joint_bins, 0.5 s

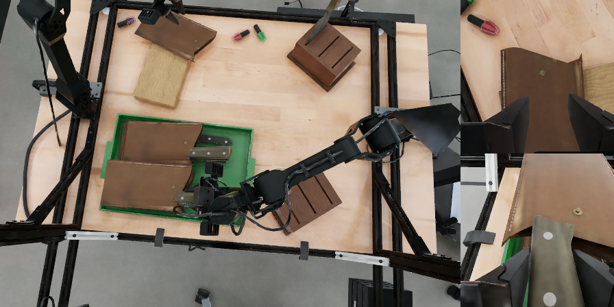R joints 31 131 99 -6 23 19, -247 102 110, -1 83 -56, 100 1 0, 30. L joints 56 107 89 -67 28 79, 254 183 145, -20 -44 -87, -91 42 0, 27. Camera -298 0 967, 20 1 -98, 8 -100 1

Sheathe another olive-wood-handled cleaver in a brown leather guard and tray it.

128 146 118 148 127 131 0 128 128 128 128 128 128 89
